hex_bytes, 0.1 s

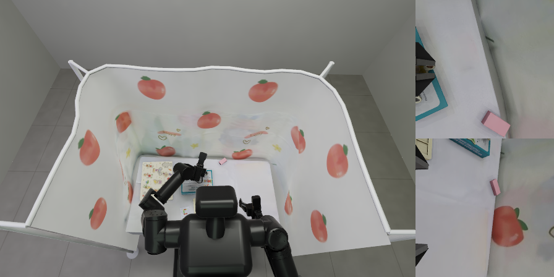R 266 1353 366, -13 59 80, 99 1 15, 86. L -20 1421 583, 15 88 45, 95 0 -31, 10. Camera 1499, 1 86 51, 100 -1 0

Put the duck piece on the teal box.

80080080080080080031B7F98478087F17FD82CF4B
